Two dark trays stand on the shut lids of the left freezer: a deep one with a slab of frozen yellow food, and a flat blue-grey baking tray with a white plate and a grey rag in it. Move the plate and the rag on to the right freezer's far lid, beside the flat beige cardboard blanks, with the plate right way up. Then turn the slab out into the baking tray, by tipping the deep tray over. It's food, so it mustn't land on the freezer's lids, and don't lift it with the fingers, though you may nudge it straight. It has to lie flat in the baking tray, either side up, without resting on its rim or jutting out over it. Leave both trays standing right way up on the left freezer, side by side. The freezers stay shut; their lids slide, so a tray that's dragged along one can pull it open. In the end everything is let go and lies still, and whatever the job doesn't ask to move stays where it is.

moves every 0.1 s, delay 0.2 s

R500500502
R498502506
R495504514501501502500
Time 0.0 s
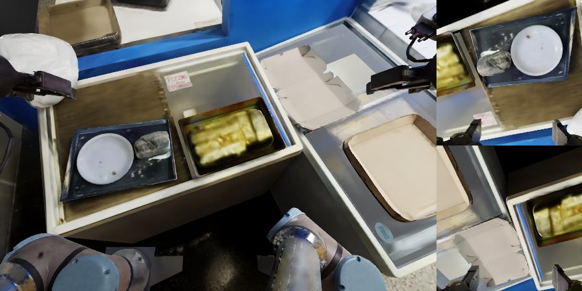C561 R592584326500586550400500501088 L410586325501588548400501500088

R491507523501501503500
R486510533501501505500
R479514543501501507500
R471518552501502508500
R460523560502502510500
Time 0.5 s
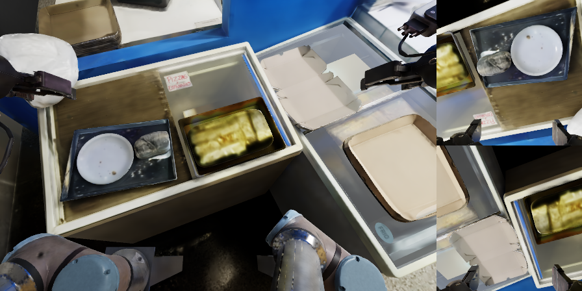C561 R590586332498586551400497502088 L410586325501588548400501500088

R447529566502502511500
R433534570501502513500
R417540572501503514500
R401546570500503516500
R419537552500502513500
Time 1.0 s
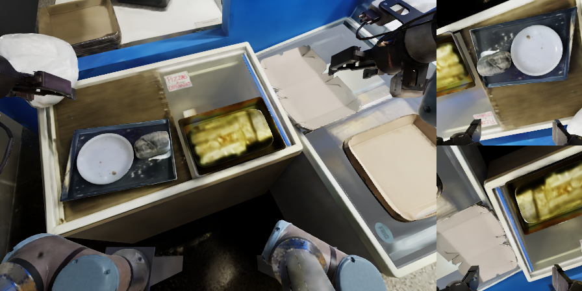C561 R573595354488584553401484504088 L410586325501588548400501500088

R406542547500502513500
R392547541499502514500
R412538530499501511500
R394545526498501513500
R378552517497501515500
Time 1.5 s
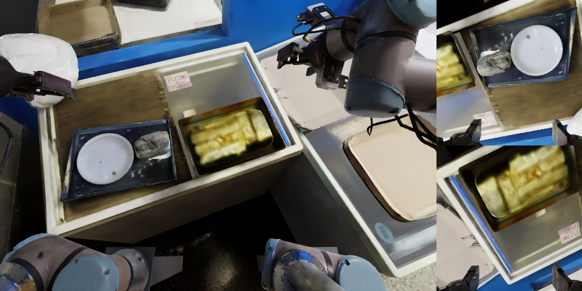C561 R544607368478582553405470506088 L410586325501588548400501500088

R400543511497501512500
R383550502496501514500
R370556491495501515500
R394545489496501513500
R381552477495501514500
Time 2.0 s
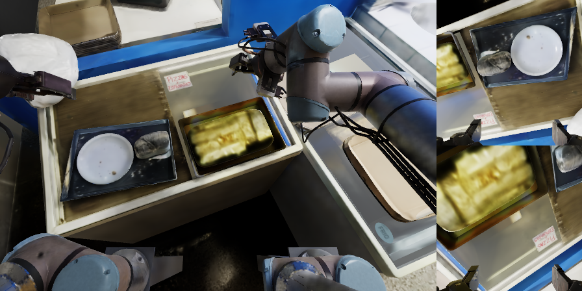C561 R514620372468580551409459508088 L410586325501588548400501500088

R373557464493501515500
R399546468494500512500
R390551456493500513500
R387554444492500513500
R411543452494500510500
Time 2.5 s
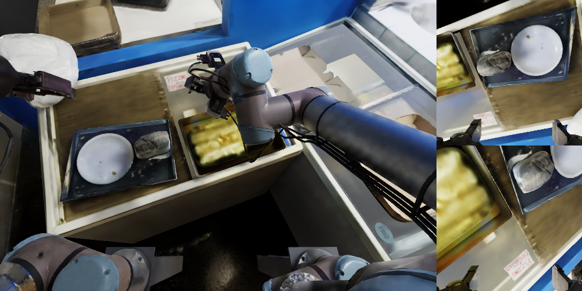C561 R480635364457577546416447511088 L410586325501588548400501500088

R406547441493500511500
R408548433492500511500
R407551424491500512500
R428540438492499509500
R434539436492499509500
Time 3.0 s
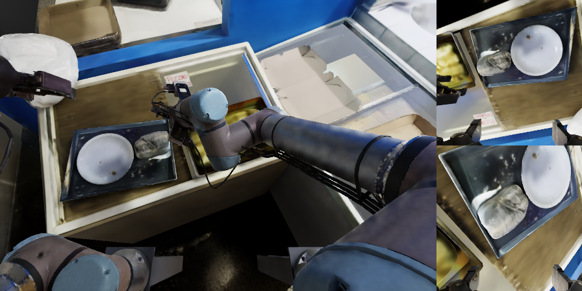C561 R450649347448575541423438516088 L410586325501588548400501500088

R442536438493499508500
R447534440493499507500
R455529446494500506500
R467523458495500505500
R479515471497500503500
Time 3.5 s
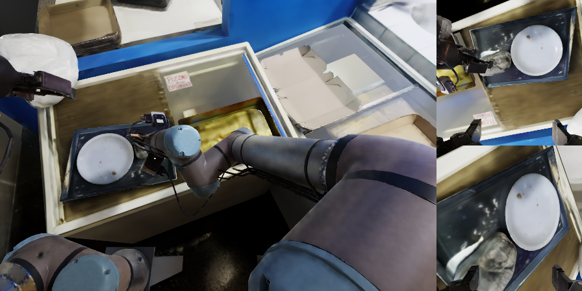C561 R432660328441573534429433520088 L410586325501588548400501500088

R488509483
R494505491
R497503495
R498502498
R499502498
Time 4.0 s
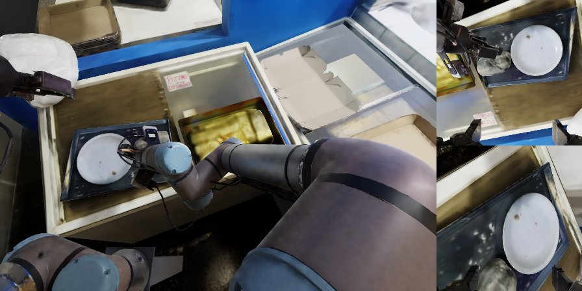C561 R427663321439572533430432522088 L410586325501588548400501500088

hold
hold
hold
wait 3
R499501501500500501460
R498503501501500502460
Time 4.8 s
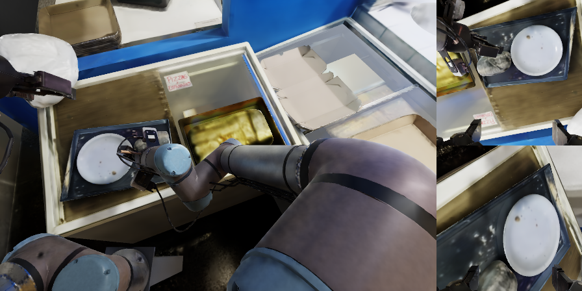C561 R426664321439572533430432522088 L410586325501588548400501500088

R495507501502500505460
R492511500502499507490
R490514500503499508460
R489516500503499509460
R489517500504499510470
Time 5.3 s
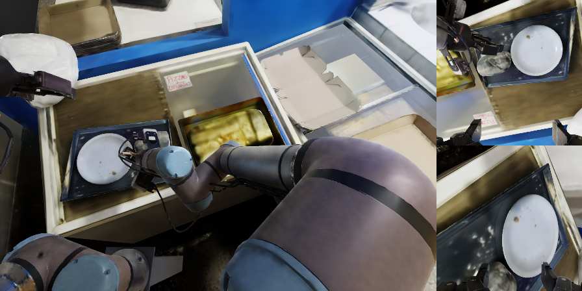C561 R425666321436569533433429521052 L410586325501588548400501500088

R489517500504499510474
R489517500504499510477
R489517500504499510487
R488518500504499510500
R488518500504499510500
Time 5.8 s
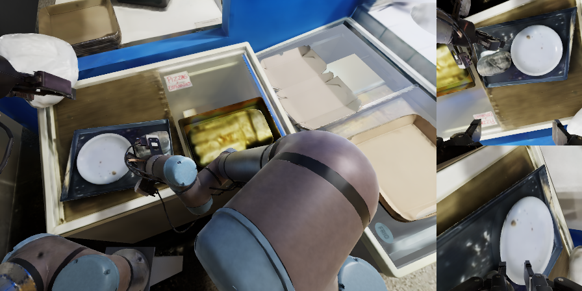C561 R421671321429561535440421517022 L410586325501588548400501500088

R488517500504499510500
R488517500504499510500
R488517499504499510500
R487517499504499510500
R488517500504499508500
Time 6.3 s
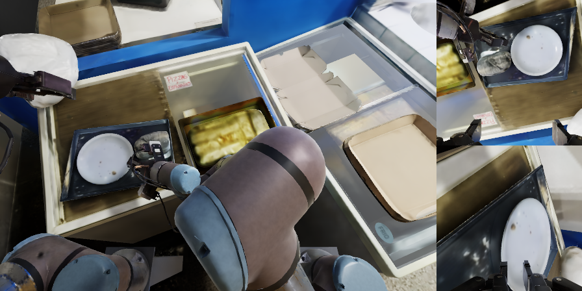C561 R418676321423552537449415513022 L410586325501588548400501500088

R488517501503499507500
R489517503502499504500
R489518504
R489517505
R489516505
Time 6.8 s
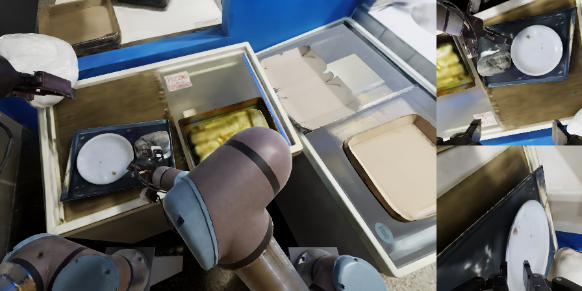C561 R415682321419545538455411510022 L410586325501588548400501500088

R489512506
R488509506
R488506506
R487505506
R487503506
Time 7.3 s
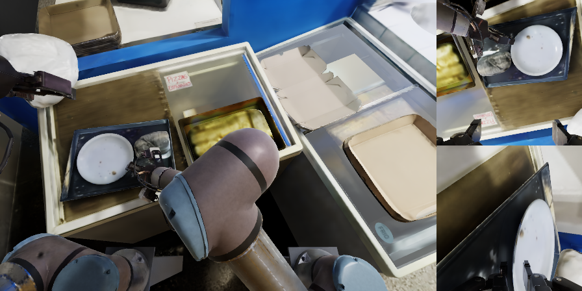C561 R411686323419545538455411510022 L410586325501588548400501500088

R487503506
R489502505
R490502504
R493501503
R495501502
